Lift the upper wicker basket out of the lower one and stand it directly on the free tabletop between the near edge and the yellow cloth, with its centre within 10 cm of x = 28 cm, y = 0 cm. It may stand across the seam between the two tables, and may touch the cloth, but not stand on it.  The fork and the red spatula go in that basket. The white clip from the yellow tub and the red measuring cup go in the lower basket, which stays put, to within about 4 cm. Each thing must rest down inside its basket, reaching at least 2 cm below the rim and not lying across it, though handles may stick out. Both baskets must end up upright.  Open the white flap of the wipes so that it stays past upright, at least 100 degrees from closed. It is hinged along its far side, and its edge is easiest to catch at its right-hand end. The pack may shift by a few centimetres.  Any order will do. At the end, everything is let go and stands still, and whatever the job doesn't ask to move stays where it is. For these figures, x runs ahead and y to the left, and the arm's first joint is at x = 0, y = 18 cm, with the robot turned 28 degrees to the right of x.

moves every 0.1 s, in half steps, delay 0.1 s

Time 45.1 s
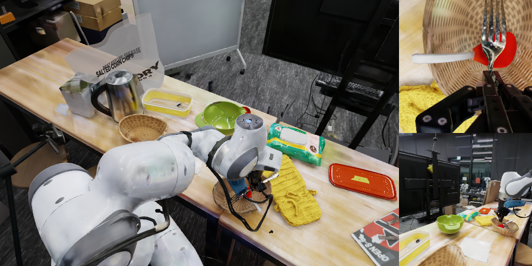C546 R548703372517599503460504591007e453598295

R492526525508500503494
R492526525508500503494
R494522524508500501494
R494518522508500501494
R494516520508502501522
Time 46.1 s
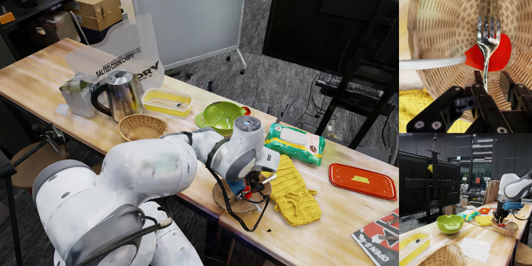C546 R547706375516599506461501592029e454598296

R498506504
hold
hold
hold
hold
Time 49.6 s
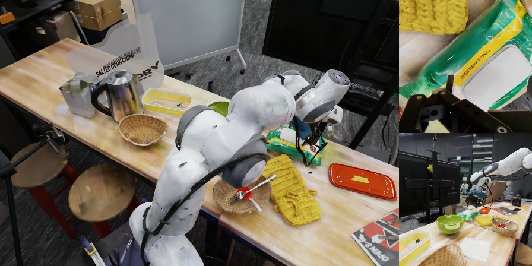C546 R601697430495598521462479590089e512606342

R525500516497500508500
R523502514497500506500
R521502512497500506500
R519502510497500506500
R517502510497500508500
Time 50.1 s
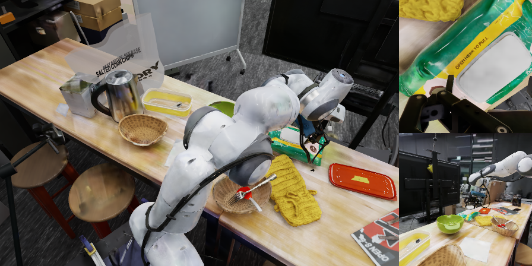C546 R604698434494598521462478590089e516610345

R517502510497500508500
R516500505497500506500
R512498501
R506496497
R505494494497500506500
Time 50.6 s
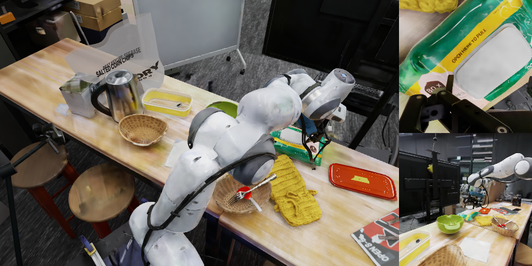C546 R606699436494597521462478590089e518612347

R503492492497500506500
R505494494
R502498496
hold
hold
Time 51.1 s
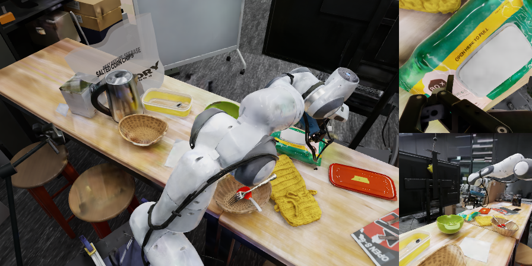C546 R607698434492598520462478590089e519613347

hold
hold
hold
hold
hold
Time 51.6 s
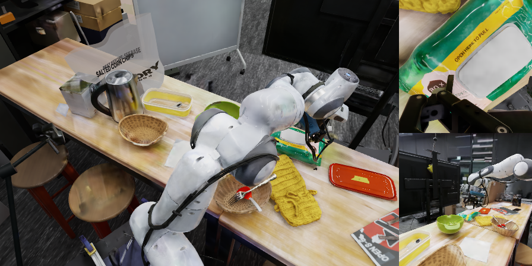C546 R606698435491598520462478590089e519614347

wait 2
R502512502
R501526506
R501528506
R503534506
R505534506
R507528507
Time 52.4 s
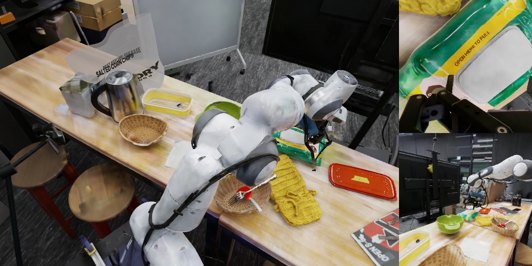C546 R606702435490598519462478590089e520614348

R505524506
R506522505
R504516504
R504514504
R501510508
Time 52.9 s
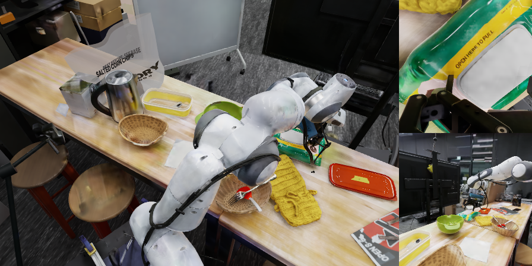C546 R606705435490598519463478590089e521615349

R499510512
R499508514
R499510516
R501510514
R501510514
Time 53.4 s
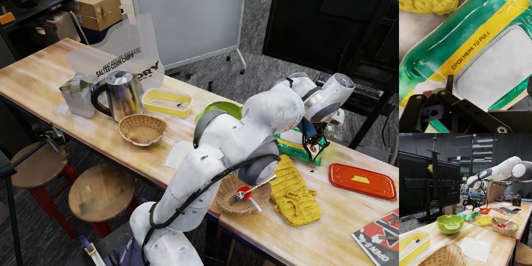C546 R605705437489597520462478590089e521616349

R503510512502504496500
R503508510502504496500
R503508508500504496500
R503508508500504496500
R503508508500504496500
R503508508
R501506506
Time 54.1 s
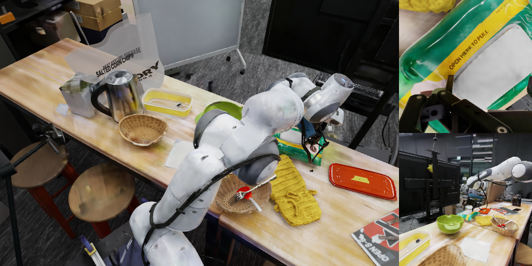C546 R606705438491597521463477590089e521616349

R498506504
R498506500
R498506498
R498506496
R498504496
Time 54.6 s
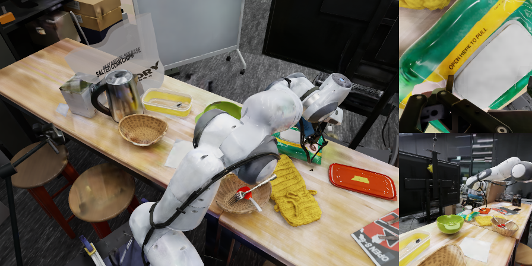C546 R606706439492597521463478590089e521616350

R496504496
R498502496
R498502496
R498502496
R498502496
R498502496
R496498498
R496494502
R494486505
R491480511
R491472515
R490464519
R493464515
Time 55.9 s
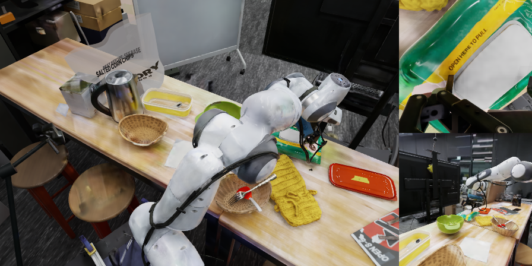C546 R605706440492598521464478590089e520616350

R495466510
R499468506
R502470502
R504470502
R504470502
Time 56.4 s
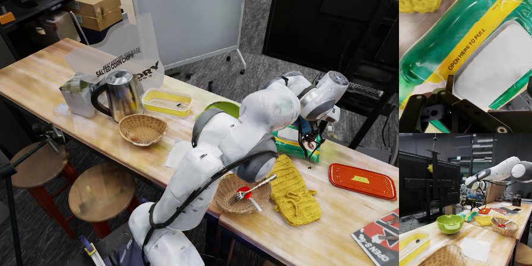C546 R604705441491597520464478590089e520616350

R504474502
R504482500
R504492498
R502498496
R500502496
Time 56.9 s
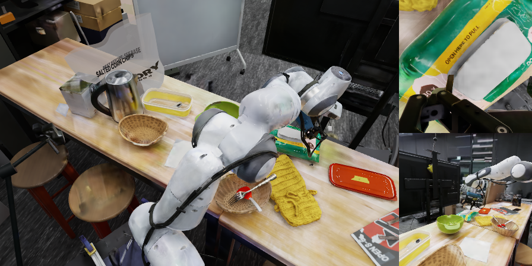C546 R604701442491597521463477590089e520616350

R500504496
R500504496
R500504498
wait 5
R500500496514508503500
R503498494525516508500
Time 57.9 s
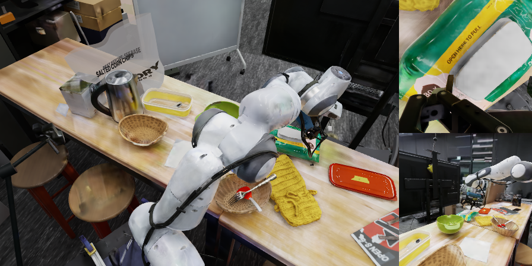C546 R605701441491598520463478590089e520615350

R505498494535526509500
R505496494541530510500
R503498494541532508500
R500500496542532506500
R496496498532522503500
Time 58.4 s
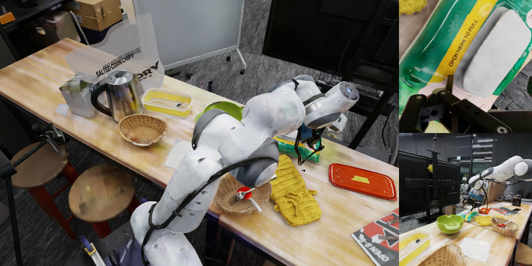C546 R608703441491591541484458589089e520613346

R492496497520512500500
R488498503512504499500
R487500511508500499500
R488500519508500499500
R488500523508500499500
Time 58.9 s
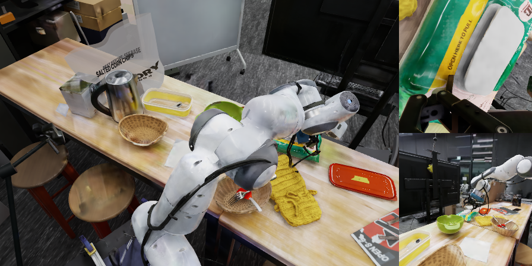C546 R607702441493588546488453588089e519611344

R490500521508500499500
R492500519508502499500
R496494518506502499500
R498486518506502499500
R500476524506502499500
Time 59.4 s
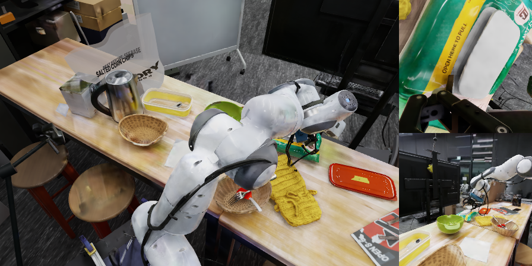C546 R606702442492588547487453587089e518611344

R499464530506502499500
R503456538506502499500
R504452543506502501500
R502454544
R504456547
